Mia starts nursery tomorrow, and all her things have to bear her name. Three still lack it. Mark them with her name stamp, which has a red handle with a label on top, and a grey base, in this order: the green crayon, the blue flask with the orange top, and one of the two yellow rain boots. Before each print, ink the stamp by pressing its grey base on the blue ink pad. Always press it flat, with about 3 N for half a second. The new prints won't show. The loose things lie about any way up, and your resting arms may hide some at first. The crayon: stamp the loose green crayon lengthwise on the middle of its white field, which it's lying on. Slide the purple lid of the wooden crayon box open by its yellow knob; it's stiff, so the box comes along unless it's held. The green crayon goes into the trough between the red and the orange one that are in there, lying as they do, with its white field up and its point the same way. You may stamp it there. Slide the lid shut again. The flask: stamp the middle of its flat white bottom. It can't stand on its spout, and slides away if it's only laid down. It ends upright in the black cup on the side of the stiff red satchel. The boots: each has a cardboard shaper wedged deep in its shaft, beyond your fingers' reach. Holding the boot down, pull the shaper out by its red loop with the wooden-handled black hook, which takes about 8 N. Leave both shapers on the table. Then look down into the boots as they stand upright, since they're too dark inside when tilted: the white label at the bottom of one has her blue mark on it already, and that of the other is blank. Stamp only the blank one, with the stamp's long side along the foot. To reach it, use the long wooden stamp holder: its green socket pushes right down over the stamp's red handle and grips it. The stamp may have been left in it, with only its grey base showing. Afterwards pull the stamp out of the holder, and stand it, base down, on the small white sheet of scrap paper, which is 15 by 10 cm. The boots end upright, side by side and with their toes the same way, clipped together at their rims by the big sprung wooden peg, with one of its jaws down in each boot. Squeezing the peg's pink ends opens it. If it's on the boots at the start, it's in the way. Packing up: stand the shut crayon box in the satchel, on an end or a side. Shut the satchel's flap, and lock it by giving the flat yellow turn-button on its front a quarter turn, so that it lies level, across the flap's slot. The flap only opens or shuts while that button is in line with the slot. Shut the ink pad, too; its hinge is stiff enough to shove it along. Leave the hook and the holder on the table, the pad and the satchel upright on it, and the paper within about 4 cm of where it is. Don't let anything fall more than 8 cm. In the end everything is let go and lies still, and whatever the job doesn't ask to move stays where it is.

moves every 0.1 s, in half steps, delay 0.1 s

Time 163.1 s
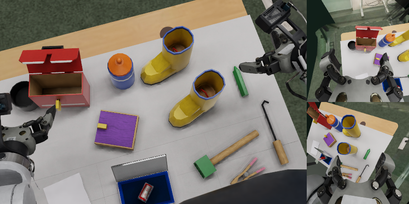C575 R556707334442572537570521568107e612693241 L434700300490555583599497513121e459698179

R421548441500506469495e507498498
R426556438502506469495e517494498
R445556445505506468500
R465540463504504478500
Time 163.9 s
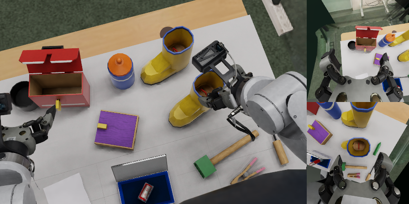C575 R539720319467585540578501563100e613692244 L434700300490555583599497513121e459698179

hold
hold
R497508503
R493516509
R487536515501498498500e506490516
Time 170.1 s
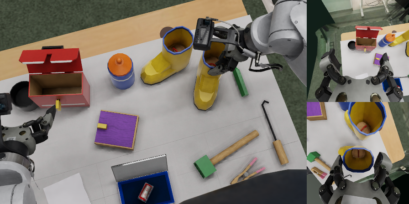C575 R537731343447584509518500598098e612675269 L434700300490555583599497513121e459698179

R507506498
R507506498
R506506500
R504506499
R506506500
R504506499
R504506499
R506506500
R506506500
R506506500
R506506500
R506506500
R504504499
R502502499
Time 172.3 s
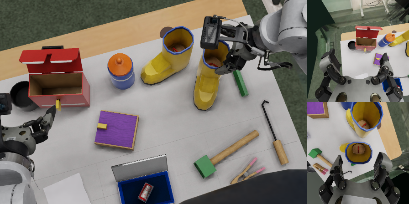C575 R541723342447584511516498599098e616673268 L434700300490555583599497513121e459698179

R460434524561474504500
R440452513561464504500e518498486
R443458509558460501500e518490495
R459474507554454492500
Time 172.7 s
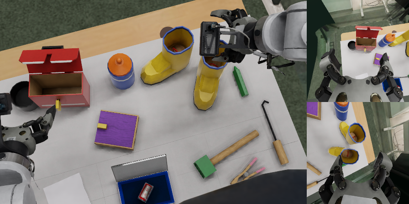C575 R534710347440574532498459591098e622671265 L434700300490555583599497513121e459698179

R462482502549450487500
R472492496545448481500
R476498496541448478500e511452526
R480502497540448476500e508446531
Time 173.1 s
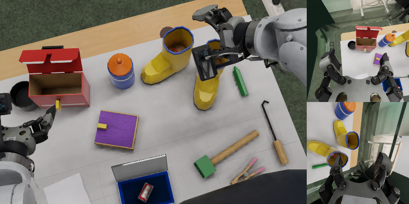C575 R526706346435567535464432564098e623667267 L434700300490555583599497513121e459698179

R485500500543446472500
R483500502539446471500
R483504502536446468500
R482510505529448462500
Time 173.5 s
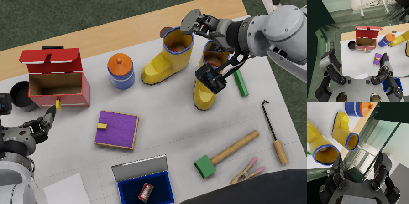C575 R522708345436571529432430523098e622658273 L434700300490555583599497513121e459698179

R482514505524448457500
R481514509519450453500
R483518510516452448500
R482520512515454446500
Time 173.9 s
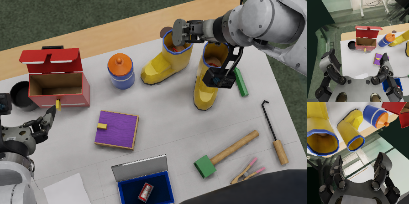C575 R520713344453586520412455484098e613650282 L434700300490555583599497513121e459698179

R480520511515454446500
R483516510513460454500e411434538
R485514508511464460500e418438527
R495506511510476470500
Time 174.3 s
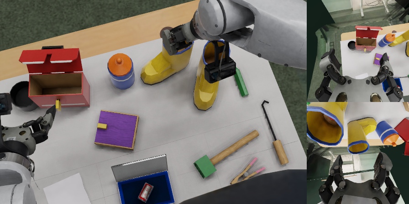C575 R518718345479596517412489455098e598640290 L434700300490555583599497513121e459698179

R494502507507486481500
R496502501502494492500
Re489484501
Re496484501
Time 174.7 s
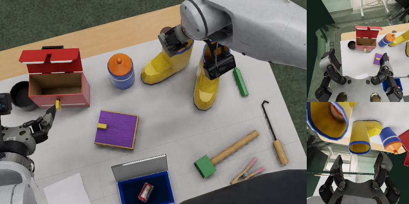C575 R518720346488597519415500447098e590635292 L434700300490555583599497513121e459698179

R501498504
hold
hold
hold
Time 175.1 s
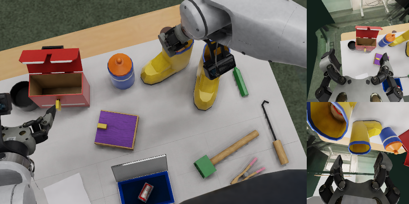C575 R518720346488597519415500447098e589634292 L434700300490555583599497513121e459698179

R498508501
R496516505
R494538507
R492552508e466506501
R492554506e465504501
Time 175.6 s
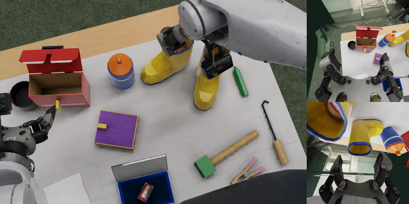C575 R516726348487597519415499447098e586636292 L434700300490555583599497513121e459698179

R497542510
R496526507
R496520501
R498510501502500501460
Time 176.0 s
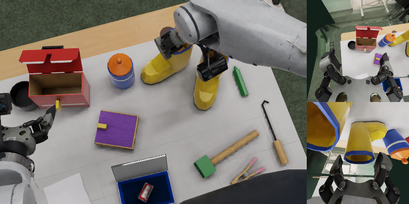C575 R515731349488597519415500447098e582637292 L434700300490555583599497513121e459698179

R500506500502500501460
R501504496500500500460e496492501
R501504496498500499460e496492501
R501504496499498498460
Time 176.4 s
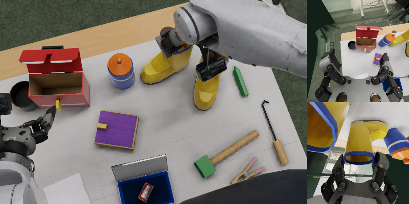C575 R515732350488597520415500448086e581637292 L434700300490555583599497513121e459698179

R501504496500500500460
R501504496
R501504496
R501504496
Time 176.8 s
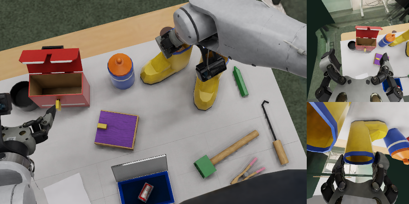C575 R515732350488597521415500447086e581637292 L434700300490555583599497513121e459698179

R501504496
R501504496
R501504496
R501504496
R501504496
R501490496
R501478496
R501456502502478499490
R502440509508458500490
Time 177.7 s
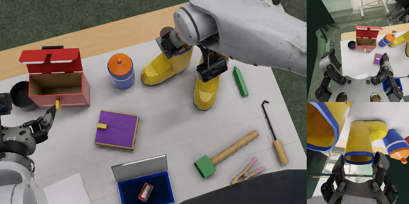C575 R515729348487597519419501442086e583634292 L434700300490555583599497513121e459698179

R507454504506448502490
R509478496502444501490e511460499
R514506485498442499490e498470499
R516516481499440498490
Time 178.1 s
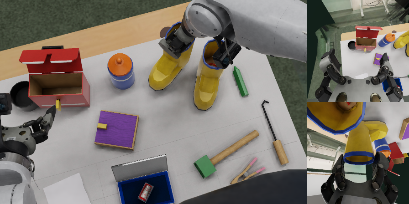C575 R516724347479597514444500417086e585629292 L434700300490555583599497513121e459698179

R516522486499450498490
R514522487499458498490
R510518492500472500490e477488500
R505510495500484500490e473480499
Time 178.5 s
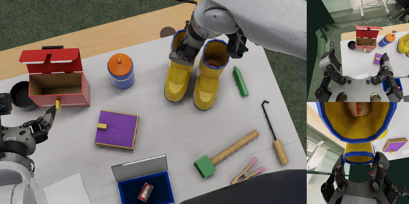C575 R520728343476597505476499403086e584628292 L434700300490555583599497513121e459698179

R506500502501492496490
R500496506
R497496503
hold
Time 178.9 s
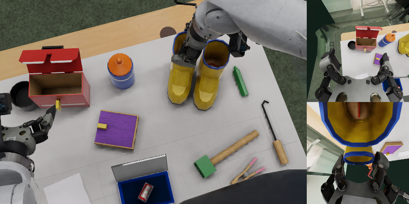C575 R521729343477597504481500402086e581626292 L434700300490555583599497513121e459698179

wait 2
R502502499
R505506497
R509510496499502502490
R514512495e490486499
R511512497e482482499
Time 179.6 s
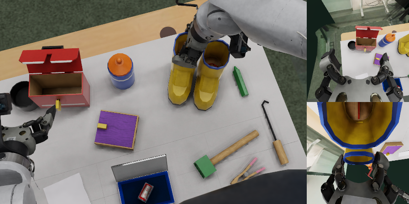C575 R521730343476597504480499402086e582626292 L434700300490555583599497513121e459698179

R508506500
R499500502500498500514
R499498502500500500513
R499500502500500500511
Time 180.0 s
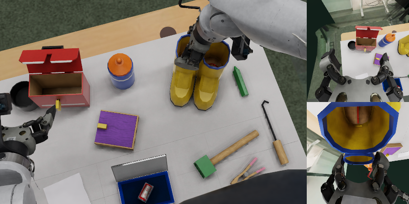C575 R523731342476597503481499402091e580624292 L434700300490555583599497513121e459698179

hold
hold
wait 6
R506484500 L520506512501508502490
R511468499 L537514523500516506490
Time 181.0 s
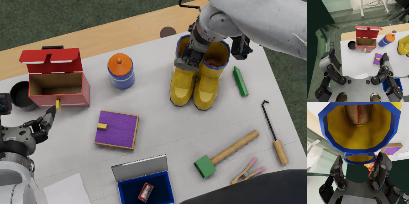C575 R523731342476597503481499402097e580623292 L434700300491555583599497512119e458698179

R513432497498508501500 L575530544501530513476
R516408494491516502500e528432487 L604538560503542518481
R496422493479538507500e515456492 L617562551502552517488
R481452493471556507500 L613576535502556515500
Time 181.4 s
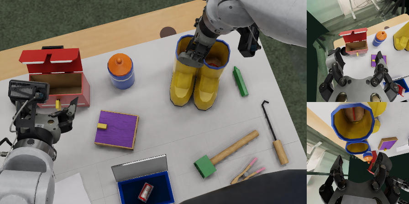C575 R524719341475597500471492405097e583616291 L451706309506553585599506489095e456698181

R473470486465560505500 L584576513500548508487
R468472487465560507500 L559568498499538504488
R466472487465562507500 L529542493499522502468
R469474485465562507500 L514526495498512499474
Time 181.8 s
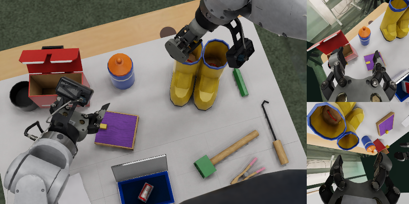C575 R518711338469594488435470430097e584616291 L466719311529553580590512459078e449696183

R471472486465562507505 L528554474497530497484
R471472486465562507505 L543596450493550496500
R471472486464562509500 L518602434487544496488
R469474483464560509500e533514501 L497576435485532496488
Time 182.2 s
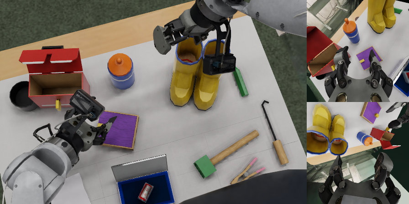C575 R510704335455587481414452482102e586617291 L473734302552555566575507435054e441694182

R470476479463560504500 L487556440487524494480e435472494
R466476474461560506500 L485552442487520494486e430466497
R465484463458558501500 L484542452488516499488
R465492453455556498500 L493528467492512498494
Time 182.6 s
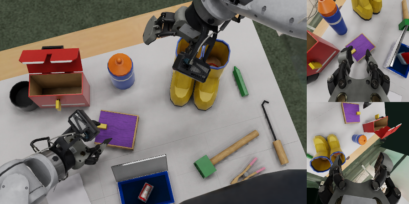C575 R504700332446582480417452528102e591619291 L471743292562557553566499425034e432690181

R462498444455550496508 L497512487497506497500
R463502440454546494508 L495508496e462478508
R462512434452546493506 L498500499e456474509
R463520430453548491500e489492501 L497502495
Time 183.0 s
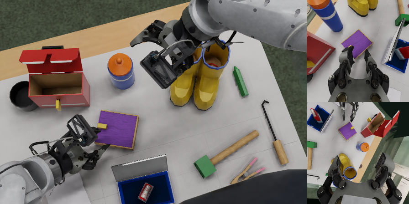C575 R496699323440576476436471571109e593623291 L471745289565557550563496423030e427687182

R470556427460552487500e489496501
R477588432469556483500
R488616430482550483500 Le478484506
R497630437490544483500 Le473482507
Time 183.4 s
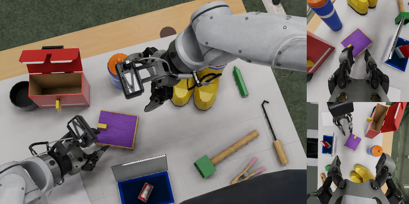C575 R489711313436575484469494595110e591625291 L471746289565558550563496422030e424685183

R501636438492542483505e485576502
R500636440495542482505e480590499
R495616443494536486500
R494598446492528490500
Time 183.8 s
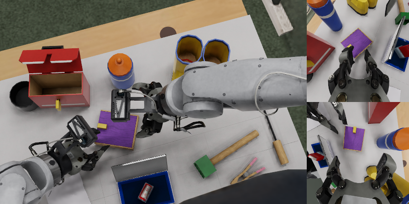C575 R489737305443582502501498600114e588638292 L471746289565558549563496422030e421683183

R497566466496518493500 Le484486506
R498544479497512495500 Le481484507
R498520491499506498500
R500508494
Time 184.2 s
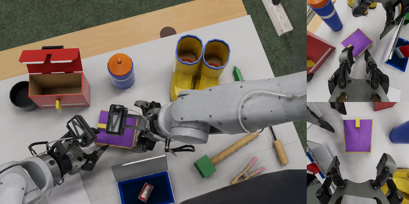C575 R489749299447585507514500599115e583646291 L471746289565558550563496422030e419681184

hold
hold
R498508501
R494514500
R484530500
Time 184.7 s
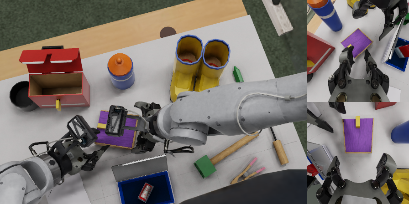C575 R488751299448585508515500599115e582648290 L471746289565558549563496422030e419681184

R475542499
R475544499
R480538497
R486524498
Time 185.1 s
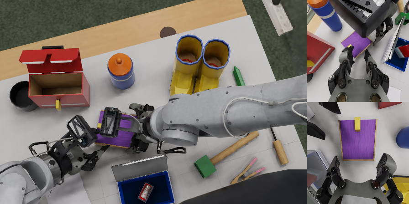C575 R484758300448585508515500599115e577652289 L471746289565558549563496422030e419681184

R492516498
R496508499501500498460
R499504498501500498460
R501502498500500500460
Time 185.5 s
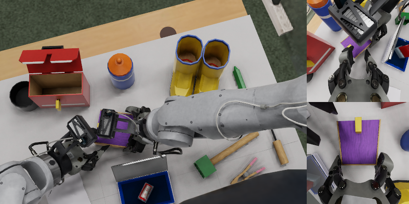C575 R483760300448585508515500599104e574655288 L471746289565558549563496422030e419681184

R502502499500500500460
R502502499500500500460
R504502501500492500490
R505502504500484500490
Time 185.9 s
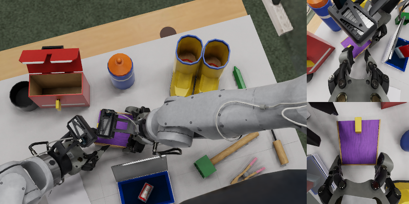C575 R482760300448585507514500599103e574655288 L471746289565558549563496422030e419681184

R509502511501472498490
R512502516501462498490
R514502523502458499490e494500498
R516502525502458499490e490504497
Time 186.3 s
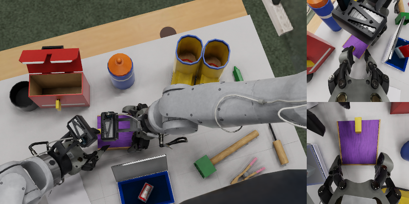C575 R483760300447585494490501600103e573653288 L471746289565558549563496422030e419681184

R513502522500460500490
R511502522502460501490
R513502520502458499490
R512502518502458499490
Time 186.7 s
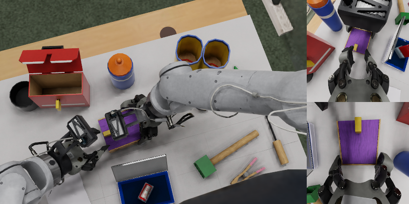C575 R485760303451585478460501592103e569654287 L471746289565558549563496422030e419681184

R508502517502464501490
R506502514500470500490
R506502510501480498490
R502502509502488499490
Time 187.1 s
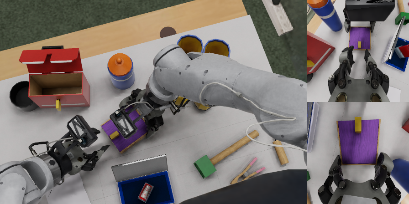C575 R487760305458585467438500579103e561656284 L471746289565558549563496422030e419681184

R501502502501494498490
hold
hold
hold
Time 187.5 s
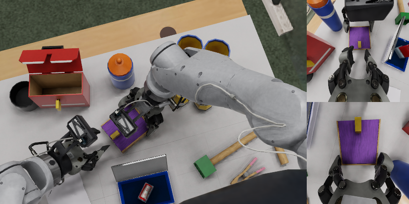C575 R487761306460585466436500577103e559657283 L471746289565558549563496422030e419681184

hold
L503504503
L507508506
L514516510
L519520514499498502500
L521522514
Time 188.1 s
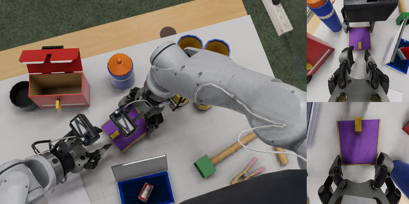C575 R487761306460585466436500577103e559657283 L473748291564558550563497423030e421683186

L521524514
L517522513e507504521
L515518513e505502518
L510512507
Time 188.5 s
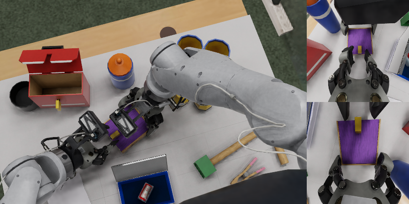C575 R487761306460585466436500577103e559657283 L476751293564558550563497423030e423684189

L507508504
L504504501500500500470
L502504501500500500470
L502504501500500500482
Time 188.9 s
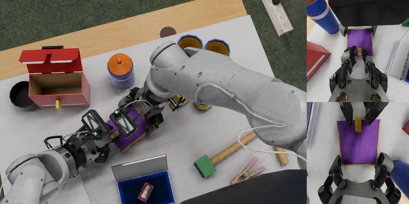C575 R487761306460585466436500577103e559657283 L477752294564558550563497423015e423685190

L500504500499498502490
L500504500499498502490
L500504500499500502490
hold
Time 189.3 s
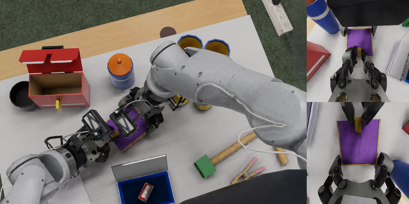C575 R487761306460585466436500577103e559657283 L477752294564558550564497423011e423685190

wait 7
L493504494
L488504490
L473502478
L461502468
L456504465
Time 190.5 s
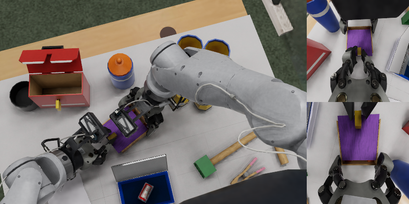C575 R487761306460585466436500577103e559657283 L474752292564558550563497423011e422684188

L458504465
L458502465
L456502465
L456502465
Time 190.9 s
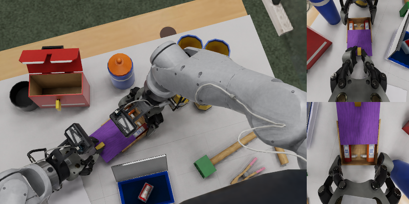C575 R487761306460585466436500577103e559657283 L467752285564558550563497423011e418680183

L458504465
L463504469
L468502474e478474488
L476502481e481478495
